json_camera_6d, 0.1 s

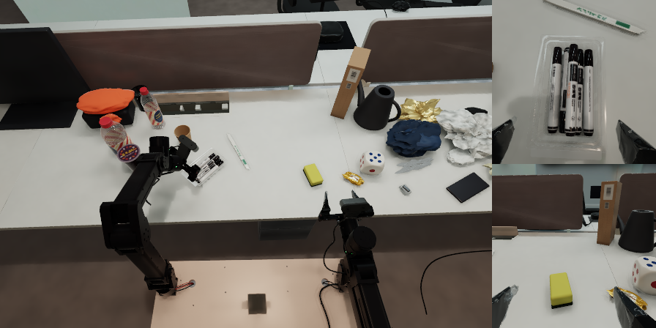R 312 103 886, -7 -84 54, 100 -8 2, 88. L -210 1 1034, 44 1 90, 76 54 -37, 86. Camera 969, -2 -54 -84
{"right": {"position": [0.312, 0.103, 0.886], "rotation": [-0.025, -0.539, -0.842, 0.997, -0.076, 0.019], "gripper": 0.088}, "left": {"position": [-0.210, 0.001, 1.034], "rotation": [0.488, -0.842, -0.231, 0.756, 0.540, -0.371], "gripper": 0.086}}

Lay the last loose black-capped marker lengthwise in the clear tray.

{"right": {"position": [0.312, 0.103, 0.886], "rotation": [-0.025, -0.539, -0.842, 0.997, -0.077, 0.019], "gripper": 0.088}, "left": {"position": [-0.213, 0.007, 1.026], "rotation": [0.497, -0.831, -0.249, 0.738, 0.556, -0.382], "gripper": 0.088}}
